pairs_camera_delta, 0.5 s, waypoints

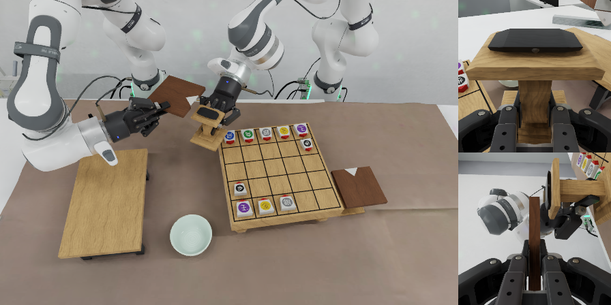R -174 -123 807, 86 -41 31, 0 61 80, 13. L -60 -69 879, -41 89 -18, -90 -37 24, 27. Camera 873, 2 -59 -81

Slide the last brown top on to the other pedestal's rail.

R: position x=-3 y=+3 z=+2 rotation rx=+1.2 ry=-1.1 rz=+0.2 grip=-13 | L: rotation rx=-0.1 ry=+0.1 rz=+0.0 grip=-27
